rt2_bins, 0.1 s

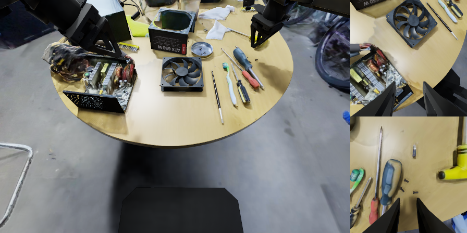R 705 -254 66, 2 4 -100, 58 -81 -2, 25. L 522 169 178, 17 -45 -88, -68 -69 23, 39. Base. Camera 219 25 407, 50 0 -87, 0 -100 0

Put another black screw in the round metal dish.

0 127 123 128 125 129 128 189 128 128 128 128 128 128 152 128 128 128
